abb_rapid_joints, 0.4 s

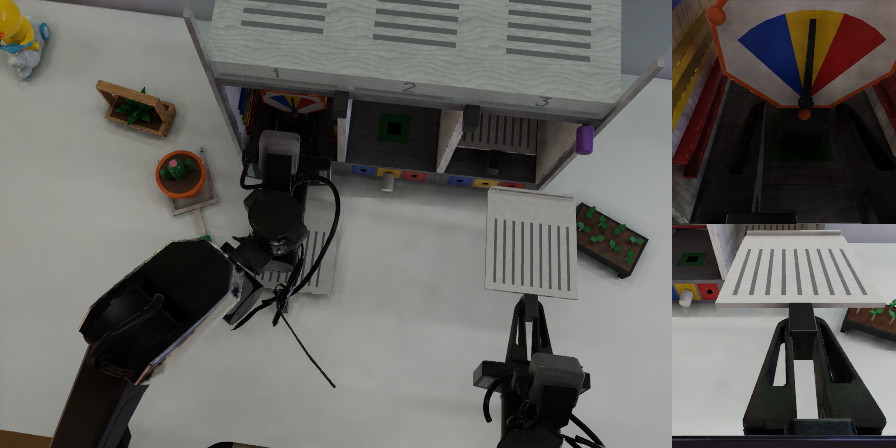R joints 58 91 -18 -52 -53 17, 269 -148 142, 98 5 -20, 5 -100 0, 14. L joints -31 132 -45 -81 34 -4, 482 151 73, 99 5 -10, 5 -100 0, 45. Camera 147 42 855, 25 4 -97, 16 -99 0
T_ROB_R: MoveAbsJ [58.3,90.7,-18.4,-51.8,-53.0,17.0], vmax, fine, tool0;
T_ROB_R: g_MoveTo 13.8;
T_ROB_L: MoveAbsJ [-31.0,132.0,-45.2,-80.8,33.7,-3.7], vmax, fine, tool0;
T_ROB_L: g_MoveTo 45.0;

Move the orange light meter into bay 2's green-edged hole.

T_ROB_R: g_MoveTo 0.0;
T_ROB_L: MoveAbsJ [-30.9,131.9,-45.3,-80.6,33.7,-3.9], vmax, fine, tool0;
T_ROB_L: g_MoveTo 1.2;
